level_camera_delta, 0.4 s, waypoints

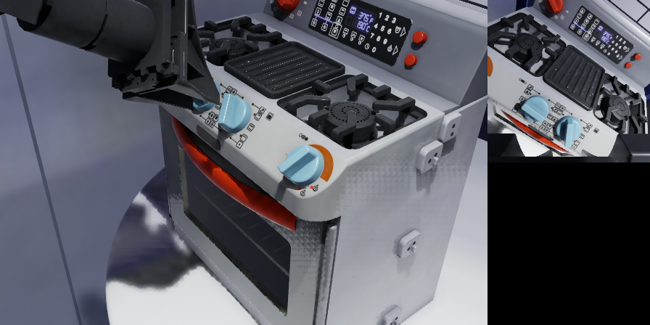R -48 284 508, 60 55 58, 80 -42 -44, 35. Camera 670, 0 58 81, 100 0 0

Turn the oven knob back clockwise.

R525521524500507510469
